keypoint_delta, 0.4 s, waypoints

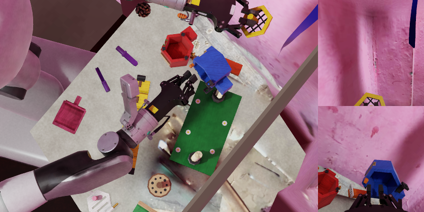R 75 1188 283, 71 3 71, 60 -56 -57, 15. L 185 946 350, 96 10 -27, -27 1 -96, 13. Camera 1343, 0 98 18, 100 0 0

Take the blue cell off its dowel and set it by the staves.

R504523494497498504495474504 L499501501504499512497500488
